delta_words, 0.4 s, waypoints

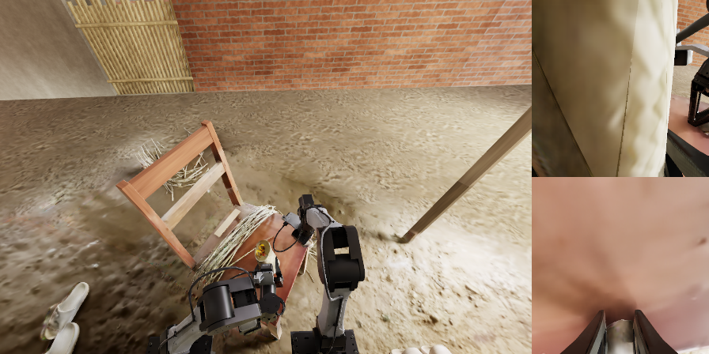R 133 866 428, -10 99 10, 64 -1 76, 22. L -8 820 311, 1 4 100, 99 -17 -1, 60. Camera 881, -2 74 68, 100 2 0

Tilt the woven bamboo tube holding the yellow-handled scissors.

R left 2 up 2 near 1 tipleft 1 close 1 L left 1 near 1 tipaway 0 close 2
